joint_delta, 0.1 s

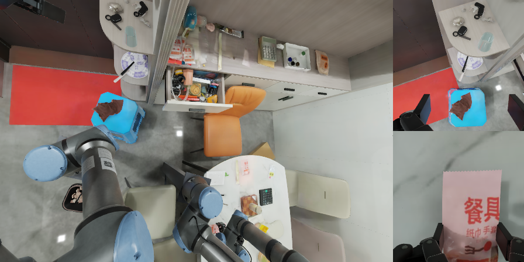R joints -199 -131 -141 4 92 -36, -240 -620 61, 2 -5 -100, -96 -29 0, 60. L joints -44 -54 -111 -84 69 41, 379 373 645, 49 0 -87, 0 -100 0, 88. Camera 143 60 1086, 19 -30 -94, 29 -89 34

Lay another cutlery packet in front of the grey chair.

R500491500508499500480
